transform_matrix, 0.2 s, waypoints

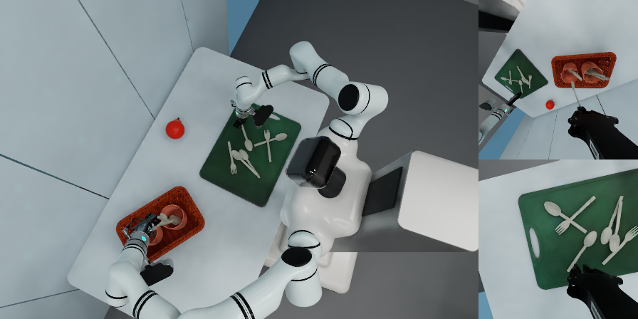R 339 -254 55, 4 -3 -100, 27 96 -2, 17. L 443 254 317, 30 -46 -83, 63 75 -19, 1. Camera 138 242 1312, 11 -26 -96, -92 -39 0
right matrix: -0.963 0.267 0.037 0.339 0.265 0.964 -0.032 -0.254 -0.045 -0.021 -0.999 0.055; gripper: 0.017
left matrix: -0.716 0.632 0.296 0.443 0.470 0.750 -0.465 0.254 -0.516 -0.194 -0.835 0.317; gripper: 0.001

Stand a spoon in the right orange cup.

right matrix: -0.919 0.393 0.033 0.341 0.392 0.919 -0.037 -0.257 -0.045 -0.022 -0.999 0.047
left matrix: -0.714 0.633 0.299 0.445 0.475 0.751 -0.458 0.255 -0.515 -0.185 -0.837 0.319; gripper: 0.000
